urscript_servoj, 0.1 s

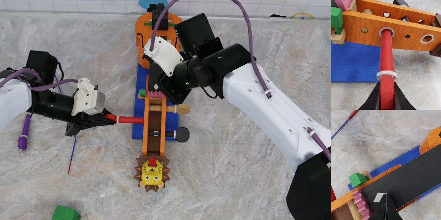R joints 31 119 106 -43 -18 -23, 432 7 152, 31 52 -80, 85 -52 -1, 0. L joints -6 114 76 -44 61 81, 364 121 99, -1 -87 -48, -100 2 -1, 11. Camera 1 8 841, 47 -2 -88, 1 -100 2
servoj([0.5346, 2.0794, 1.8475, -0.7516, -0.3093, -0.3970]) # right
rq_move(255) # right
servoj([-0.1116, 1.9931, 1.3314, -0.7703, 1.0615, 1.4196]) # left
rq_move(225) # left

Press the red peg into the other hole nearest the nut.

servoj([0.5354, 2.1053, 1.8269, -0.8068, -0.2919, -0.3963]) # right
servoj([-0.1173, 1.9854, 1.3327, -0.7690, 1.0479, 1.4095]) # left
rq_move(255) # left
